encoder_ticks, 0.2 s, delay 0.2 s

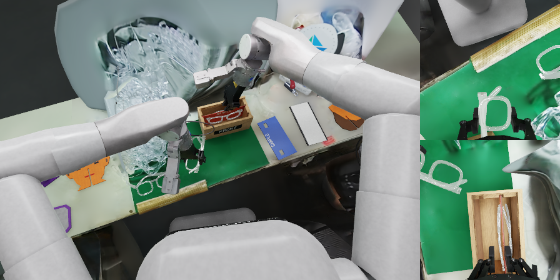R joints 103 19 -126 -59 55 17 63, 514 -98 144, -7 28 -96, 100 9 -4, 15. L joints -99 26 115 -96 7 -39 -57, 350 43 97, -11 -13 -99, 30 94 -15, 46. Camera 119 20 844, 37 -5 -93, -15 -99 0
3214,2265,610,1373,2674,2247,2767,15,919,2345,3352,957,2123,1605,1396,46

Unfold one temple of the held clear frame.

3195,2300,632,1356,2725,2258,2773,16,913,2358,3353,1023,1985,1567,1377,0
